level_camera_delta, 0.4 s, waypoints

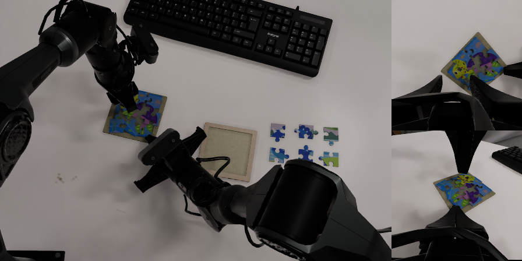R -96 838 267, -58 50 64, 74 0 68, 0. L -159 807 367, 2 100 -3, 48 -3 -88, 49. Camera 852, -1 94 33, 100 1 0

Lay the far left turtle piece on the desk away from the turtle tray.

R500500500 L497503496504559497501
